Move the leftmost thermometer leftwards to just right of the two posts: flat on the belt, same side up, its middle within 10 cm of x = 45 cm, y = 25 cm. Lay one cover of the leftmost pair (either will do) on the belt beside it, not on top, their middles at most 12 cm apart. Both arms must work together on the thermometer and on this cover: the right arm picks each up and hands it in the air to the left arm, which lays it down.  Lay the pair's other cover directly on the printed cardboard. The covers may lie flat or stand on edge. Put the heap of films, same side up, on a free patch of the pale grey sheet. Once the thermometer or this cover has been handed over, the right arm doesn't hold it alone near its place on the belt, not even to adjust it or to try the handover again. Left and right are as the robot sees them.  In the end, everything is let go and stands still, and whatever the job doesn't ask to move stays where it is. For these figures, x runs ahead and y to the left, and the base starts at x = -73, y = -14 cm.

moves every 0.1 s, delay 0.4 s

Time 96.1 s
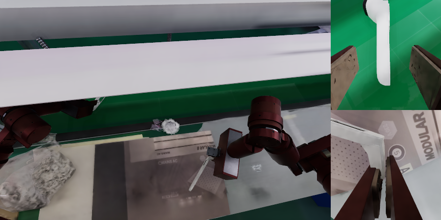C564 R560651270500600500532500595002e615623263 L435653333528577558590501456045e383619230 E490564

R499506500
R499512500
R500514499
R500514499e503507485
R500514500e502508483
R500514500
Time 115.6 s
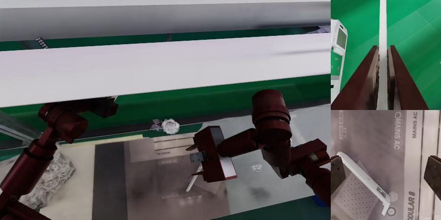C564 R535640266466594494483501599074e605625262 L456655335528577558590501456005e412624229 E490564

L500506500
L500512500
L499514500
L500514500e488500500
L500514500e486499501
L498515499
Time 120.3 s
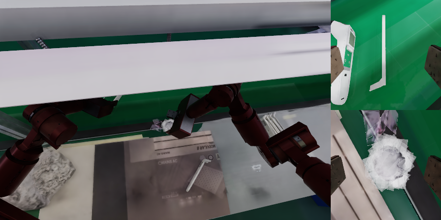C564 R520651306470595510533500594074e594620270 L454647331528576558590500456074e402622232 E490564

R500512500e489507485
R500514500500500499500e488509481
R499515498
R500513500500500499500
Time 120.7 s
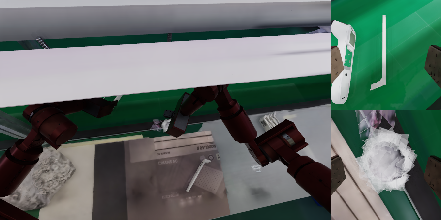C564 R520655306481598506534501594074e586620269 L454647331528576558590500456074e402622232 E490564

R500511500
R500505500499500499460e493502492
R500501500499500500460e492502493
R499500499500500500460
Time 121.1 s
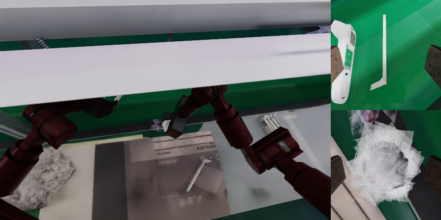C564 R520660306483598506534500594074e583622265 L454647331528576558590500456074e402622232 E490564

R500500499500500500460
R500500500500500500460
R500494500
R500488500
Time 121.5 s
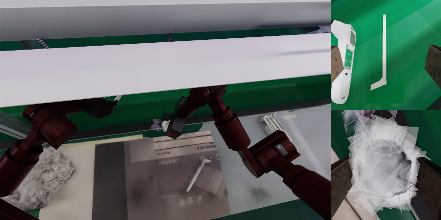C564 R520663307484598505534501594052e582623263 L454647331528576558590500456074e402622232 E490564

R500486500
R499485500e488498498
R499485501e486498496
R499486500
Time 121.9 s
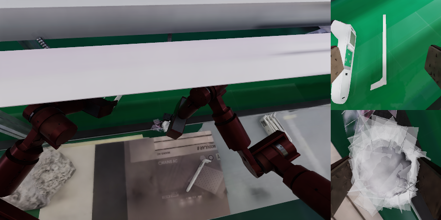C564 R520662306484599505534501594052e582623263 L454647331528576558590500456074e402622232 E490564

R500486500
R500492500
R500498500e494500495
Re494501495
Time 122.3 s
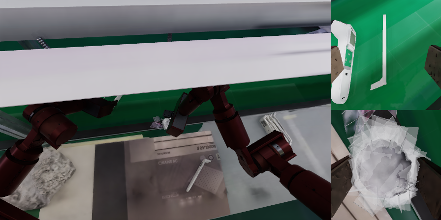C564 R520655306484599505534501594052e578621263 L454647331528576558590500456074e402622232 E490564

hold
hold
hold
R501499500e500500499
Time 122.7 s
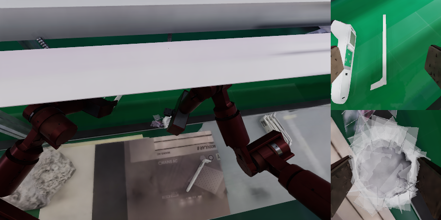C564 R520652307484599506534500594052e576621263 L454647331528576558590500456074e402622232 E490564

R506498501500499501490e502502497
R514497502500498503490e504504493
R522497502499498504490e506506489
R530497503499498504490e508507487
R539498503500499504490e510508485
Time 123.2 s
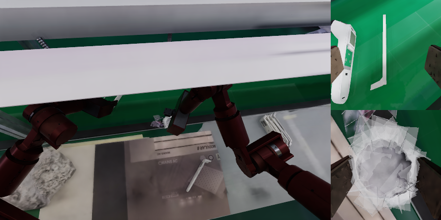C564 R520652307483598505534501594052e576621262 L454647331528576558590500456074e402622232 E490564

R548500501500500503490e511509482
R556502499500500502490e513509481
R562504496e514509480
R567506491501502500490e515509478
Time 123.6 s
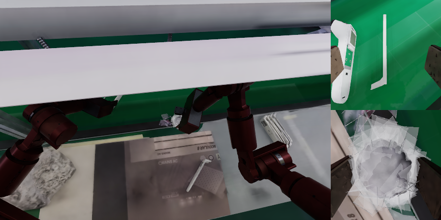C564 R531650308477597504530503595052e578623258 L454647331528576558590500456074e402622232 E490564

R569507486e516508477
R569508481500503498490e517507479
R566507477500503496490e516506480
R561506475499503496490e515505482
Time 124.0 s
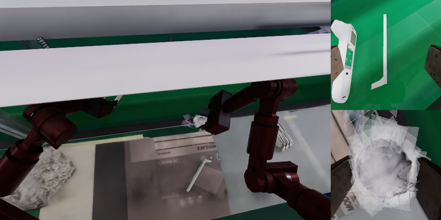C564 R555651307475597505529502596052e584627250 L454647331528576558590500456074e402622232 E490564

R553504475499503496490e513503485
R543503478499502496490e511503487
R532502482499501497490e509502491
R519501489e505501494
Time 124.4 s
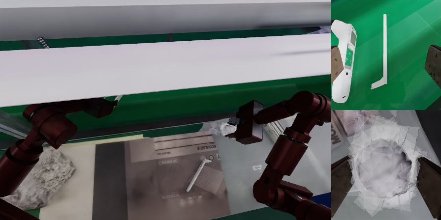C564 R583654299478597507531501595052e590630242 L454647331528576558590500456074e402622232 E490564

R507500496e502500498
hold
hold
hold
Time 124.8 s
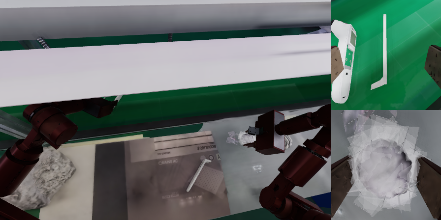C564 R598655291483598506533500594052e594631237 L454647331528576558590500456074e402622232 E490564

hold
R500506500
R500512500
R500514499
R500514499
R499513500
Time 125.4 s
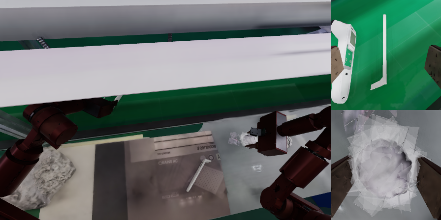C564 R600655290483598506533500594052e594631236 L454647331528576558590500456074e402622232 E490564

R499507500500501500523
R500501500500500500523e505501497
R500500500500500500517e506501499
hold
